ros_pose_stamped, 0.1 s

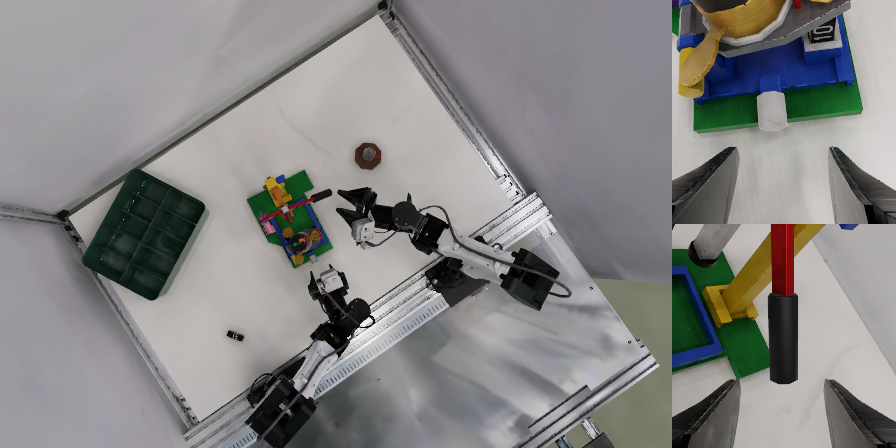R 321 -111 188, 70 69 -18, 65 -51 57, 49. L 206 31 68, 91 -19 -36, -22 -97 -4, 49. Camera 205 -15 1425, 6 -4 -100, -56 -83 0
right_pose: {position: {x: 0.3212, y: -0.1112, z: 0.1876}, orientation: {x: -0.588, y: -0.495, z: -0.638, w: 0.050}}
right_gripper: {position: 0.0489}
left_pose: {position: {x: 0.2058, y: 0.0307, z: 0.0682}, orientation: {x: 0.819, y: -0.104, z: 0.562, w: 0.045}}
left_gripper: {position: 0.0485}

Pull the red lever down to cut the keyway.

right_pose: {position: {x: 0.3204, y: -0.1106, z: 0.1858}, orientation: {x: -0.591, y: -0.494, z: -0.636, w: 0.052}}
right_gripper: {position: 0.0490}
left_pose: {position: {x: 0.2099, y: 0.0376, z: 0.0712}, orientation: {x: 0.793, y: -0.041, z: 0.606, w: 0.041}}
left_gripper: {position: 0.0482}
